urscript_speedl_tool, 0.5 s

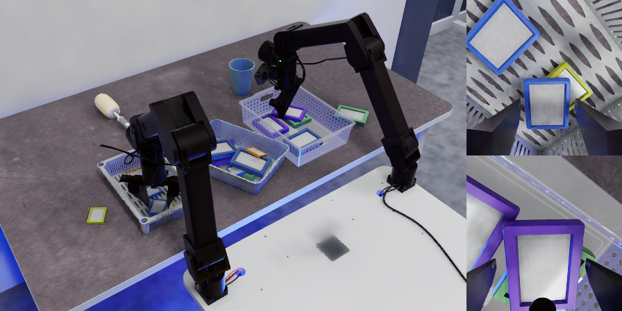R 165 917 1343, 4 100 6, 37 -7 93, 84. L -190 930 932, 0 100 -1, 99 0 -12, 51. Camera 955, 0 64 77, 100 0 0

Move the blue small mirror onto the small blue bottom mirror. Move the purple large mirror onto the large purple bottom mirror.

speedl(in_tool([0.000, 0.001, 0.012, 0.01, 0.00, 0.00]), a=5) # right
rq_move(85) # right
speedl(in_tool([0.008, -0.005, -0.026, -0.01, -0.01, 0.04]), a=5) # left
rq_move(170) # left
